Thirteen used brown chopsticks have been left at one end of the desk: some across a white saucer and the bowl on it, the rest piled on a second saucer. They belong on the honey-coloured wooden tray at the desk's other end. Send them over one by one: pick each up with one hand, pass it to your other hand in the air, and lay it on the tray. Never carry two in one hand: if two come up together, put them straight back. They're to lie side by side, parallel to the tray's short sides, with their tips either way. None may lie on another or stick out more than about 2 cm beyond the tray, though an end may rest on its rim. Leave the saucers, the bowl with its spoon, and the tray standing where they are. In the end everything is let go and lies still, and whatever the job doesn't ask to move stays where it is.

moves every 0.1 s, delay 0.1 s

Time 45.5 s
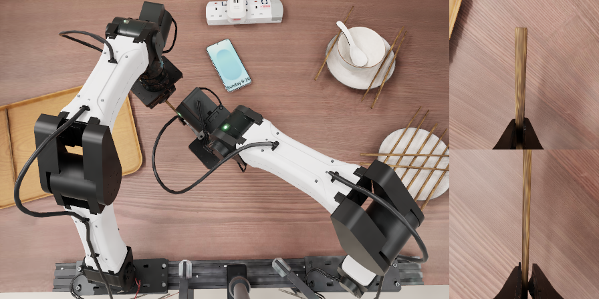C573 R491702314478594524573500569008 L466700342502600501573498568005

R502493498500498500514 L494509500
R505488499 L488507505
R515485506501502500500 L477507512
R523481514502505501500 L467507519499501501496
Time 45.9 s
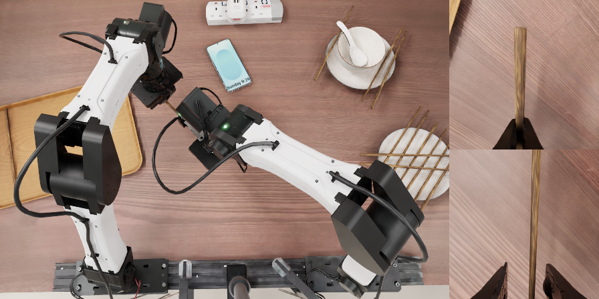C573 R493702312479596520572501570023 L463699344503600503571496570005

R530482522503509502500 L458510517498504501496
R536483529505513502500 L455516507496507502496
R538487530504515501500 L454518498495509502496
R539493528503517500500 L455517494496511501496
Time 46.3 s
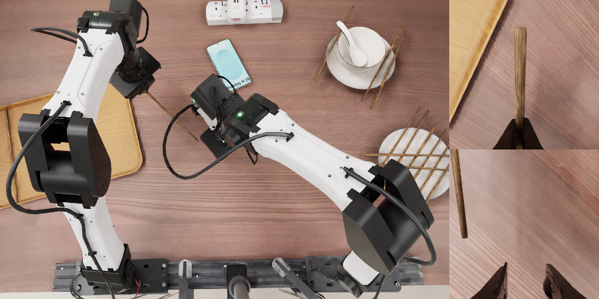C573 R501699320479595524579502561023 L449699347502600504573495569005

R541496527502519499500 L455519489495512501496
R542497526502520499500 L455519484495513501496
R543497527503522499500 L456515485496513500496
R543497527503524498500 L456511485497513500496
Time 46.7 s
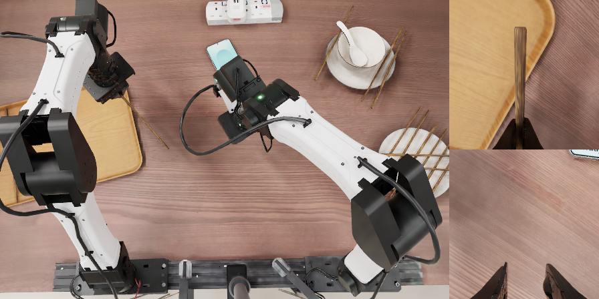C573 R511699328483595526589503546023 L434703344502600501578498563005

R544498527503525498500 L456508486499514500496
R544499529503525498500 L457508486499514500496
R544499530502526498505 L457507486499514500496
R543500531502526498505 L457507486499514500496
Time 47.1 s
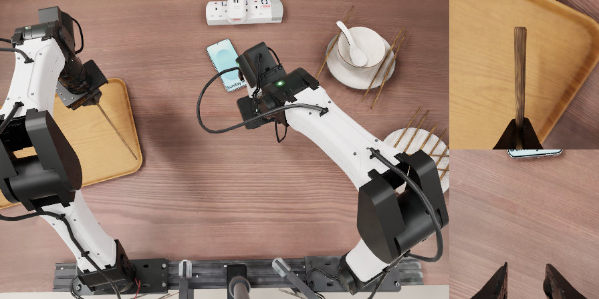C573 R521699335489595530596503528025 L422704341502600500582498557005

R542501531502526497500 L457508486499515500496
R544503529501526497500 L457509487499515500496
R544502528501526497500 L457510488499515499496
R545502528501526497500 L457510489499514499496
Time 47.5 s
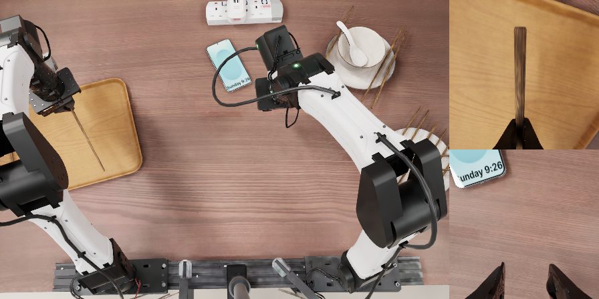C573 R531699344496595532600503506027 L408704337502600501587498549005

R545502528501526496500 L456511491499514499496
R545502528501525496500 L456514492498514499496
R545502527501524496500 L457517491497514498496
R546502527501524497500 L457518490496513498496
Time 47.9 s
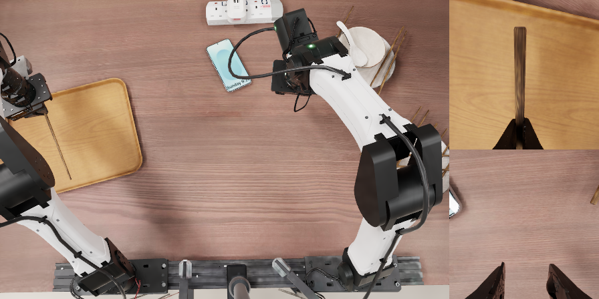C573 R541700353503595531599502484027 L393703335501600503591498541005

R546502527501523497500 L457518490497512498496
R545503526501521496500 L457518490497512498496
R535503517501516496500 L471517492497510498496
R531507514501513496500 L476522493497509498496
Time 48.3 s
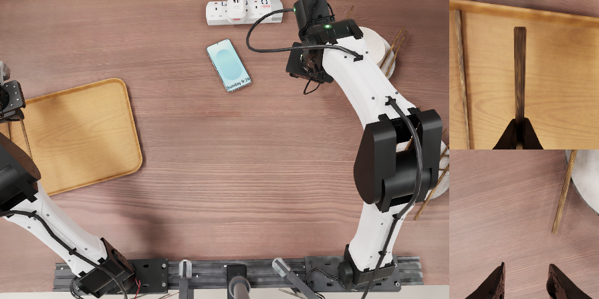C573 R551701361509595530594502466027 L379705332501600502594498534005

R529510512500512496500 L480526494497507497496
R530511513500511496500 L480529495497507497496
R527510510500510496500 L484527494497505497496
R523509507501508496500 L489526495498504497496
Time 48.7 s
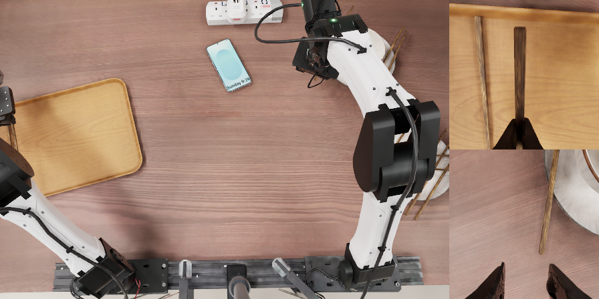C573 R555704364511595528592501460027 L375708330502600501595498530005

R518508506502506496500 L493525498499503498496
R517509506502505496500 L495526499498503498496
R518512503500505496500 L498530495497502496496
R519515501499505496500 L499532493496502496496
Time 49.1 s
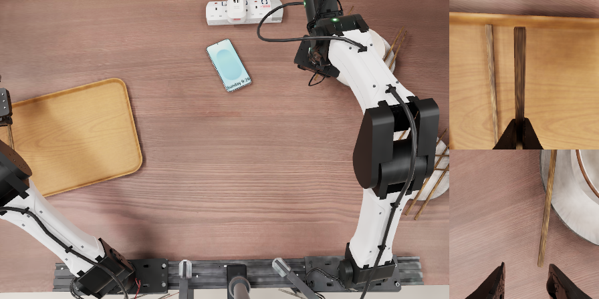C573 R556705366511595530591503459027 L373710332500600504596499528005

R519515501499505496500 L500534492496501496496
R519515500499505496500 L501535490495501495496
R518514498498504496500 L502533489494501495496
R517513497498504496500 L502530490495501495496
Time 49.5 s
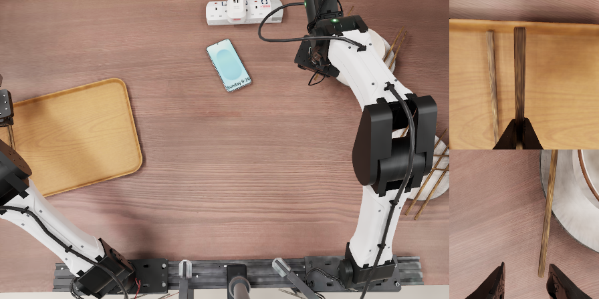C573 R557707367511594531591503459027 L372712332500600504596499528005

R517512496498504496500 L502527490495501495496
R517510496498504496500 L502526490495501495496
R517510496498504496500 L502526490495501495496
R516510496498504496500 L502526491495501495496
R516510496498504496500 L502525491495501495496
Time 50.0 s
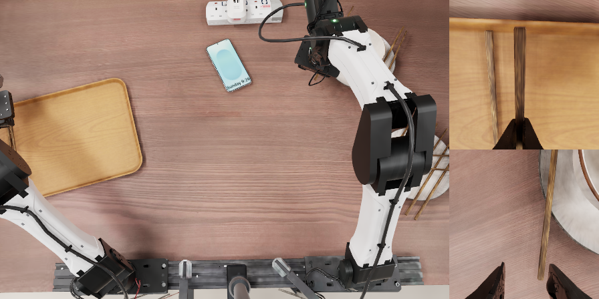C573 R557707368511595531591503459027 L372714332501600502596498528005

R516510496498504496500 L502521492496501496496
R516510496498504496500 L502515494497501497496
R516509496499504496500 L502513494498501497496
R514509496499504496500 L502513494498501497496
